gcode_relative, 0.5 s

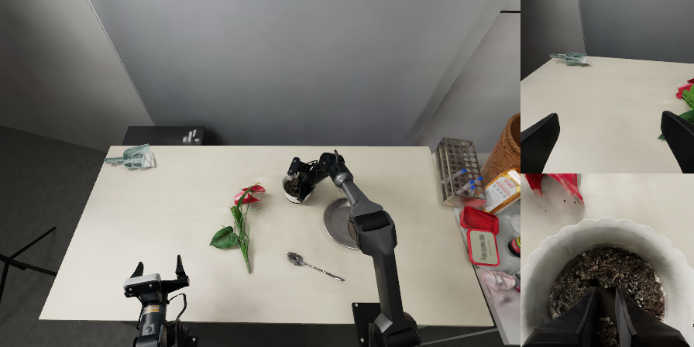R 494 -89 56, 13 38 -91, 93 -37 -2, 18. L 174 327 179, 95 17 -27, 18 -98 2, 100. Camera -83 31 1001, 56 2 -83, 1 -100 -2

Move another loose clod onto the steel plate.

T1 G91 G1 X5.9 Y11.8 Z-0.2 A-0.1 B-0.1 C0.0 S17.0
